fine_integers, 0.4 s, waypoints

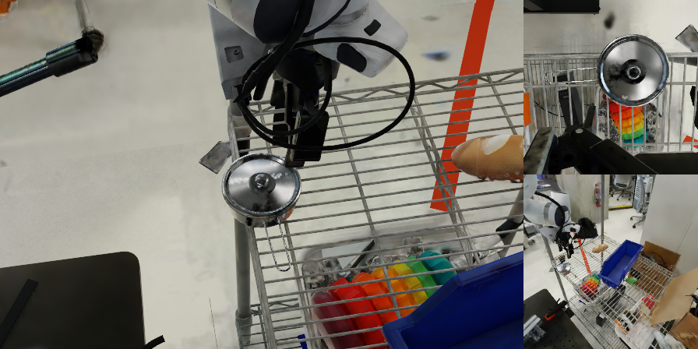R 503 402 122, -15 0 -99, -6 100 0, 89. Camera 414 -186 829, 6 60 -80, 99 -10 0
50345,40248,12166,838,-29908,5,8880

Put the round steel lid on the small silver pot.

50460,39297,15611,822,-29634,-42,8880
